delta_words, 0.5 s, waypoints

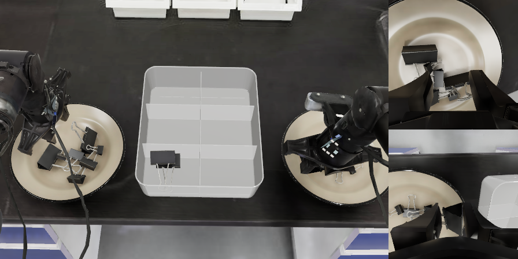R 226 733 382, -17 98 11, -98 -18 1, 26. L -260 746 477, 1 98 20, 33 -19 92, 39. Camera 853, 1 84 53, 100 -1 0

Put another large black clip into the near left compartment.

R left 175 up 28 away 12 tipaway 1 ccw 1 tipleft 15 close 12 L right 29 down 17 away 6 tipnear 1 ccw 13 tipright 3 close 1
